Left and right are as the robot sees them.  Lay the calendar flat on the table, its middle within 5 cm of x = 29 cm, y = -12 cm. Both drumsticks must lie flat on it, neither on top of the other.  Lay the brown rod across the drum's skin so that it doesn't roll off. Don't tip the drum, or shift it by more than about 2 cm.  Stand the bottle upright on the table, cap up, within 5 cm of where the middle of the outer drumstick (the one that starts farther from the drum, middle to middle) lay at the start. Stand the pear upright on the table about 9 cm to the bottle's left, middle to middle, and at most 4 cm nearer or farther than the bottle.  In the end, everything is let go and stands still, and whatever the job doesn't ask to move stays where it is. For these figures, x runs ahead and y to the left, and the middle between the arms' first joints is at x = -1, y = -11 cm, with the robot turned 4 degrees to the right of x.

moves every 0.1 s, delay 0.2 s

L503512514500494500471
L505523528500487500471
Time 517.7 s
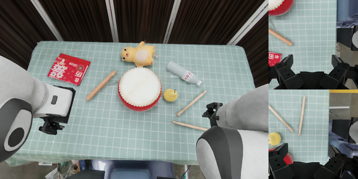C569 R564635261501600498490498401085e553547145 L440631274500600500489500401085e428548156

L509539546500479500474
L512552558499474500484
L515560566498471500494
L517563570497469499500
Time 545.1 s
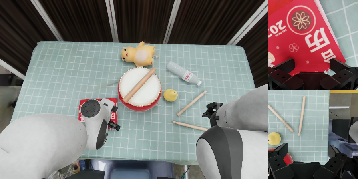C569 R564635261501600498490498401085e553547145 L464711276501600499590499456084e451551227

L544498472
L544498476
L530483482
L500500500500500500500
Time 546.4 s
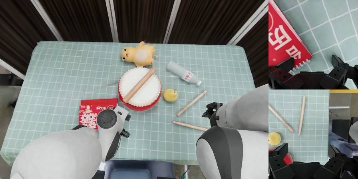C569 R564635261501600498490498401085e553547145 L477710268500600498587499451084e455549221

L460457548501479498500
L460470562501476499500
L463486572501476500500
L466498578501476502500
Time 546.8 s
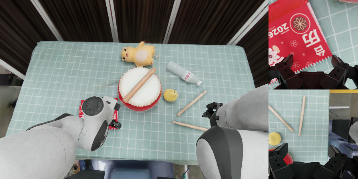C569 R564635261501600498490498401085e553547145 L465699278500600498593499464084e446545216

L470510582500476502500
L471518585500476503500
L476522578499479503500
L480522571499481503500
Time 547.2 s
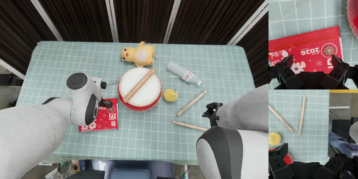C569 R564635261501600498490498401085e553547145 L454695300502600500599498487084e446548223

L490517548499487503500
L499511529500491502500
L505505513500495501500
L507501505500496500500
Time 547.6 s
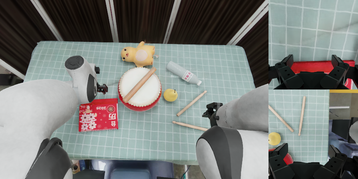C569 R564635261501600498490498401085e553547145 L447701319500600500600500503084e451556236

L506498503500496500500
L504496502500496500500
L503496502
L502497501
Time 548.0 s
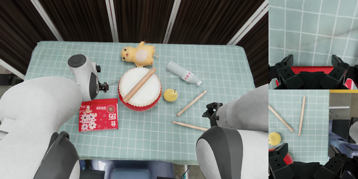C569 R564635261501600498490498401085e553547145 L447702321500600499600500505084e452558239

L502498500
L501499499
L501499498
hold
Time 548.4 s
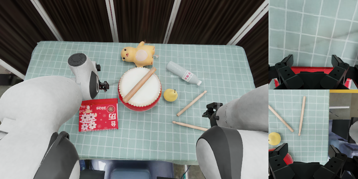C569 R564635261501600498490498401085e553547145 L448702321500600499600500508084e452558238

hold
hold
L498499499
L498499499
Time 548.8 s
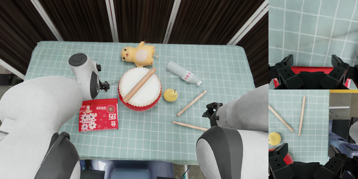C569 R564635261501600498490498401085e553547145 L449702321500600499600500507084e452558238

L498499499
L498499499
L498499499
L498499499
L498499499
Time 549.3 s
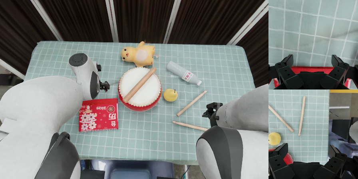C569 R564635261501600498490498401085e553547145 L449702321500600499600500507084e452558238

hold
hold
hold
hold
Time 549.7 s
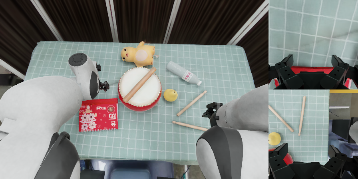C569 R564635261501600498490498401085e553547145 L448701321499600499600501507084e452558238

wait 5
L502511499501501500500
L504522498501502500500
L505527498
L505530501
L504523497
L502514493
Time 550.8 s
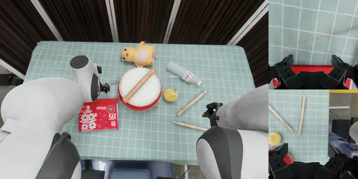C569 R564635261501600498490498401085e553547145 L449704319499600498600501506084e453559239

L501509488502500498500
L502505484503500498500
L506503476503503497500
L510501469503506497500
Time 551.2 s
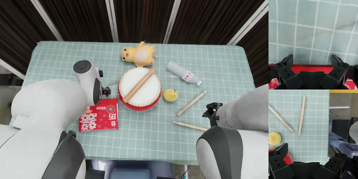C569 R564635261501600498490498401085e553547145 L449708316498600498600503506084e454560240

L512499462502508497500
L512499456502509497500
L509499455502508498500
L507499456502507498500
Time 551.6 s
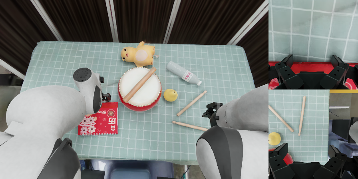C569 R564635261501600498490498401085e553547145 L450709307498600498600502501084e453557236

L504498460502506498500
L503498464503505498500
L499492478503510498500
L496486490503515498500
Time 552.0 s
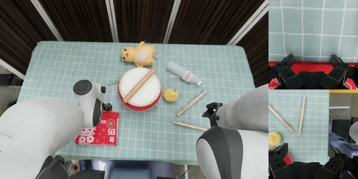C569 R564635261501600498490498401085e553547145 L452709294498600498600502495084e452553231

L491480499502521498500
L485477504502525499500
L479481499502527499500
L475486493501527499500
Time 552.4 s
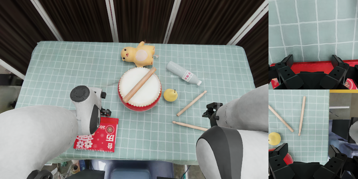C569 R564635261501600498490498401085e553547145 L451706289499600499598501481084e449550227

L473491488500528498500
L472494487500528499500
L472495487501529499500
L473496488501529499500
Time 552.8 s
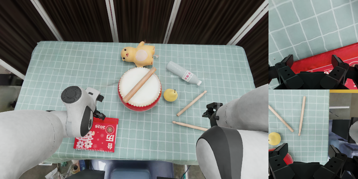C569 R564635261501600498490498401085e553547145 L445703287499600499590501456084e443547223

L473496489502529499500
L473496490503528499500
L474496491503528499500
L474496491503529499500
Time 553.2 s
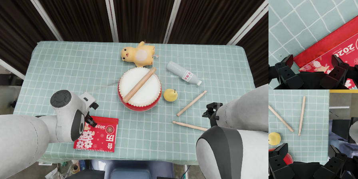C569 R564635261501600498490498401085e553547145 L437702282499600497574499433084e439546221

L474496491503529499500
L474496491503529499500
L474496491503529499500
L473496491504529499500
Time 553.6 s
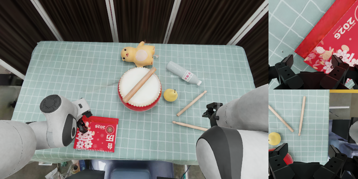C569 R564635261501600498490498401085e553547145 L430702277500600497553498415084e435545218

L473496492504528499500
L472496491504528500500
L472495491503528500500
L471495492503528500500
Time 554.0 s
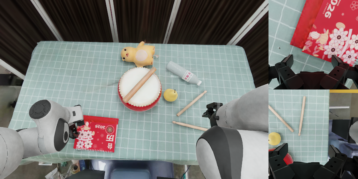C569 R564635261501600498490498401085e553547145 L423702272500600497528497404084e431544216

L473495494503525500500
L476496496503521500500
L483496499504514500500
L488497502504508500500
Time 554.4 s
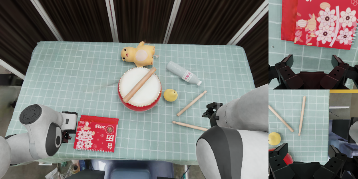C569 R564635261501600498490498401085e553547145 L417701268500600497502497400084e428543213

L491497505503505500500
L492498506503503501500
L491498507503502501500
L491498507503502501500
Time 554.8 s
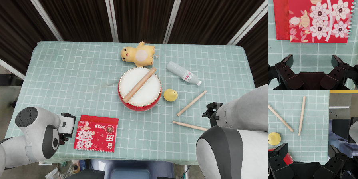C569 R564635261501600498490498401085e553547145 L416701267501600498494498400084e427543212

L492498505
L494499503
L497500502
hold
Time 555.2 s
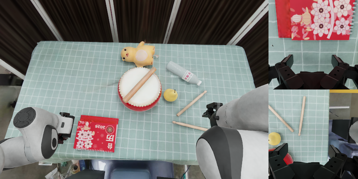C569 R564635261501600498490498401085e553547145 L414700268500600500493500400084e427543212

hold
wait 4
L505513499
L508525497499501500500
L507531496
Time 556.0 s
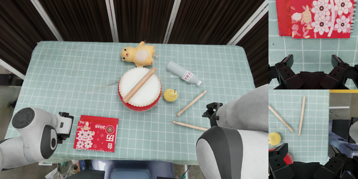C569 R564635261501600498490498401085e553547145 L413700268500600501492501400084e427543212

L503533495
L506524497
L511513500
L518506502
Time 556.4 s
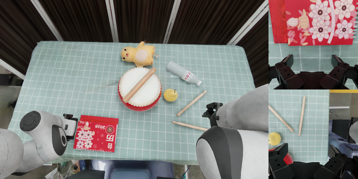C569 R564635261501600498490498401085e553547145 L416706267500600501490501400084e430545220

L523502503
L533502501
L541502500500496500500
L548503497500496500500
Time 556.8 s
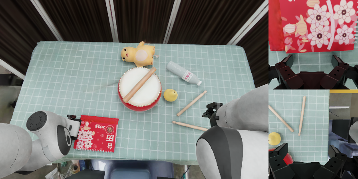C569 R564635261501600498490498401085e553547145 L420708267500600500488500401084e432546223

L552504494500496500500
L556504492500496500500
L558505491500496500500
L559505491500496500500
